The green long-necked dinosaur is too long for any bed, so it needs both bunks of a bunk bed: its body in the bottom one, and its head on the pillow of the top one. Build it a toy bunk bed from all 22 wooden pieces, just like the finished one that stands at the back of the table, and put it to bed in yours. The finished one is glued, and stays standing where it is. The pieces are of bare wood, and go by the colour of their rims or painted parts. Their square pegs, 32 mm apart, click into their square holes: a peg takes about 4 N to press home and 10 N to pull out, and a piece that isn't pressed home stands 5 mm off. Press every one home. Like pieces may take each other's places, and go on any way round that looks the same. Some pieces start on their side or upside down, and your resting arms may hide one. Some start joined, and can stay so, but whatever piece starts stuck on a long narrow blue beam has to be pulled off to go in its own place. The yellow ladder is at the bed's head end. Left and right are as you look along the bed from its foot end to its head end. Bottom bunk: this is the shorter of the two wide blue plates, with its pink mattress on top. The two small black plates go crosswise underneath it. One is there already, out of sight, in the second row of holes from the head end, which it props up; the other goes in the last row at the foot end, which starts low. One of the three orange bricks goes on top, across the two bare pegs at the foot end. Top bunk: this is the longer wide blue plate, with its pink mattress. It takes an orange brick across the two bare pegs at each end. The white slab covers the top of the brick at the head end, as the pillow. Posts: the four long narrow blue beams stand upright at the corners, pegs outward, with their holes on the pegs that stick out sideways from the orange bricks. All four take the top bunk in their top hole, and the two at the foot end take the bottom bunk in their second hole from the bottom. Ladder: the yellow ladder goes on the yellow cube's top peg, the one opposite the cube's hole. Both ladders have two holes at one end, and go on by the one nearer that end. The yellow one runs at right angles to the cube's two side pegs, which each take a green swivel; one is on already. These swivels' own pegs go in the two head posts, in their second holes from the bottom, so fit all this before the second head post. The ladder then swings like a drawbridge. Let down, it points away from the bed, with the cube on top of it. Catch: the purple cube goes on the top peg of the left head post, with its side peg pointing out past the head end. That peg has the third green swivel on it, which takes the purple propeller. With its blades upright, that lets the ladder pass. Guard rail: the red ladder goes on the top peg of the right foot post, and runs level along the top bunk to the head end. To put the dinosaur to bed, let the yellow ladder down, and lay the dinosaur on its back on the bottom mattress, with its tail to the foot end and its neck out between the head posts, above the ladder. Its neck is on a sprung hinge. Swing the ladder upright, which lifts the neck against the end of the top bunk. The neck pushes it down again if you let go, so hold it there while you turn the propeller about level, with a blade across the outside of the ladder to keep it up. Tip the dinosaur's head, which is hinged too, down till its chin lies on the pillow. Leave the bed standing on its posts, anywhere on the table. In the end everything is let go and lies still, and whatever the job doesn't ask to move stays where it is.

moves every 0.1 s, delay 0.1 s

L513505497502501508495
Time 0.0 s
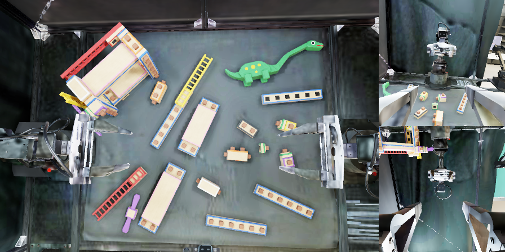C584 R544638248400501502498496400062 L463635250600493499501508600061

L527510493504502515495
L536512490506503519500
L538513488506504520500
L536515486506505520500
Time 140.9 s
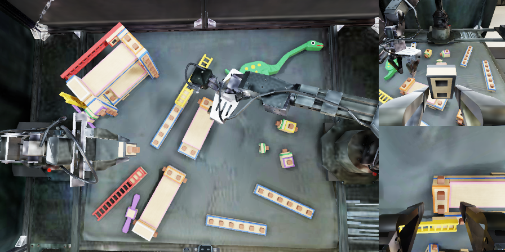C584 R512692285473596501455489411053 L460641250592539499502498600031

R498497501
R499498501
R499498501
hold
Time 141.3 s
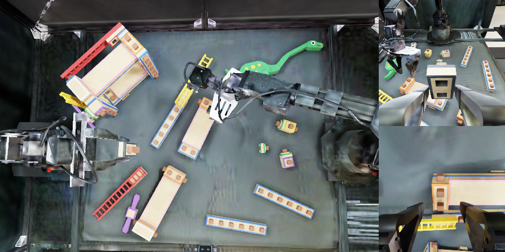C584 R511691285472596501456488411053 L460641250592539499502498600031

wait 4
R497510500
R495518500
R495518500
R497520499
R498520498
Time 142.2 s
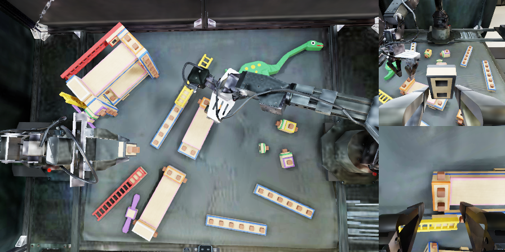C584 R509694286471596502456488411053 L460641250592539499502498600031

R499521497499500498500
R500519497
R501515496
R500513497
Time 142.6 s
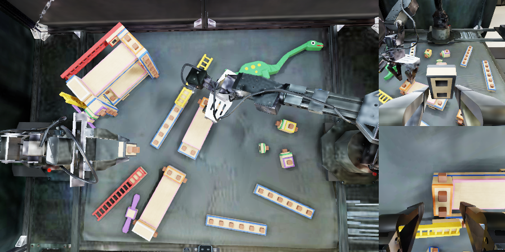C584 R508699286471596502455488411053 L460641250592539499502498600031

R500513496
R500514496
R500514496
R500511495
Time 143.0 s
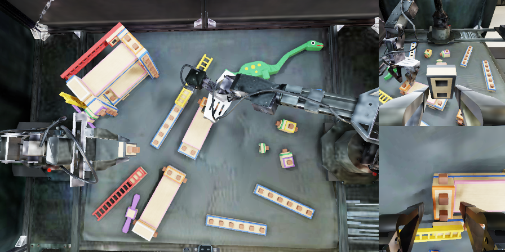C584 R508701287471596502455488412053 L460641250592539499502498600031

R502509495
R502507495
R502506494
R502506494
R502506494
R502505495
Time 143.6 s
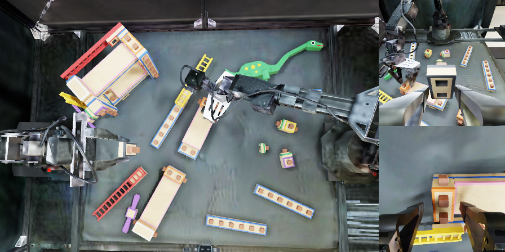C584 R507702286471596502455488412053 L460641250592539499502498600031

R502503498500500499460
R501502499500501499460
R501501500500500500460
R500501499500500500470
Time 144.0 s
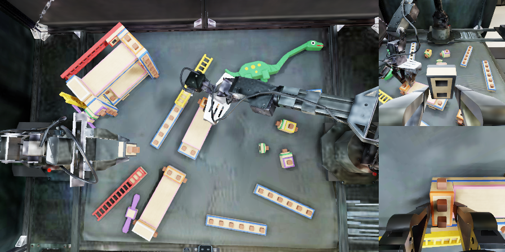C584 R508703286472596502455489411031 L460641250592539499502498600031

R500501499500500500470
R500501499500500500470
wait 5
R500492499
R499483499
R499471499500501500490
R497458500501501502490
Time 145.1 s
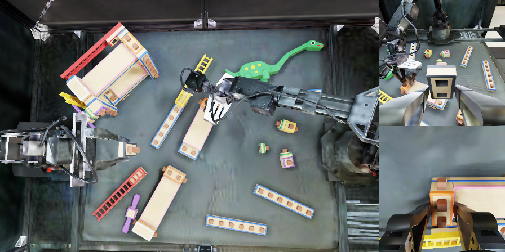C584 R509702285475597501455489411031 L460641250592539499502498600031

R488459502502508510490
R482466503503513515490
R481476502502516518490
R483483500501516519490
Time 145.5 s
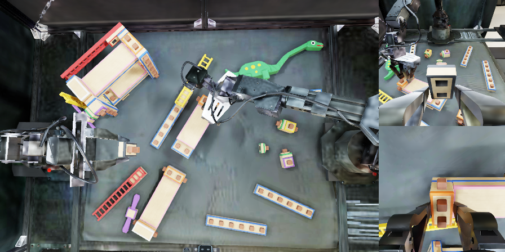C584 R505694285465594506445484418031 L460641250592539499502498600031

R485484500500516519490
R485482501499516520490
R486480500498515520490
R487480500498515520490
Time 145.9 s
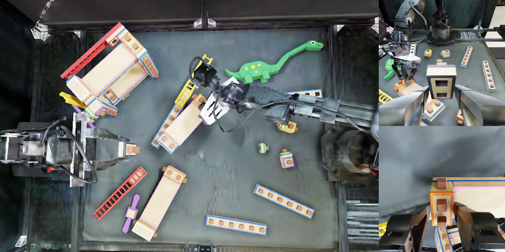C584 R501693285451586512435473429031 L460641250592539499502498600031

R489478499497514521490
R489476498497513521490
R492475498496513521490
R493474497496513522490
